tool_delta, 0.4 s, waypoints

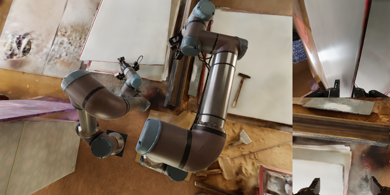R 90 749 419, -26 97 3, -12 0 -99, 88. L -312 944 476, -53 46 71, -7 82 -57, 20. Camera 1136, -11 98 19, 99 11 0

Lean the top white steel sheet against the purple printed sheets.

R501500499500500500500 L500500500500500500480
